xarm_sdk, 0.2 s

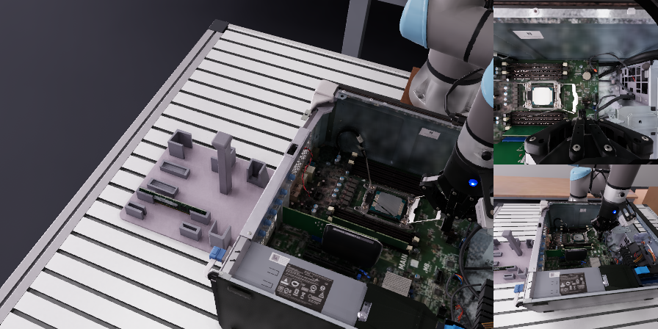R 355 65 81, 0 0 -100, 1 100 0, 0. Camera 950 -21 828, -58 -27 -77, -41 91 0
arm.set_servo_cartesian([355.5, 64.7, 80.6, -179.8, 0.0, 179.6])
arm.set_gripper_position(3)

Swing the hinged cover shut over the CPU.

arm.set_servo_cartesian([354.8, 66.3, 74.4, -179.8, -0.1, 179.7])
arm.set_gripper_position(0)
